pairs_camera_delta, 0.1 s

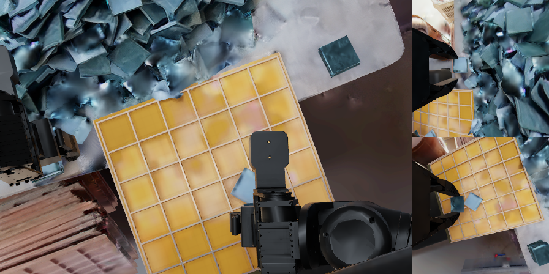R 84 127 976, -2 6 100, 100 -4 2, 47. L -240 35 961, -1 17 99, 95 -29 6, 58. Camera 1002, 0 -17 -99

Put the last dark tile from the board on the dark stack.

R: position x=+17 y=-56 z=-24 rotation rx=-2.9 ry=+0.1 rz=-4.0 grip=-4 | L: position x=+63 y=+7 z=-15 rotation rx=+1.6 ry=+1.4 rz=+9.2 grip=+1
